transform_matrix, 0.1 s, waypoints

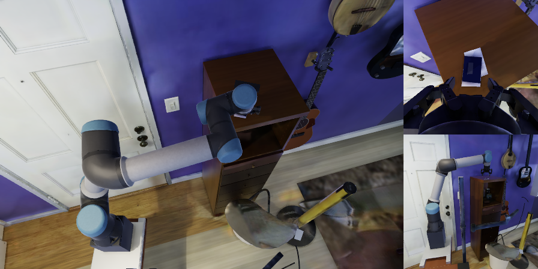R 622 391 442, 12 46 -88, 97 -26 0, 75. Camera 446 -258 1325, 1 51 -86, 100 -1 0
matrix: 0.228 0.966 0.122 0.622 0.847 -0.259 0.464 0.391 0.480 -0.002 -0.877 0.442; gripper: 0.075

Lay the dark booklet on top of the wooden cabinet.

matrix: 0.216 0.969 0.119 0.620 0.852 -0.247 0.462 0.385 0.477 0.001 -0.879 0.472
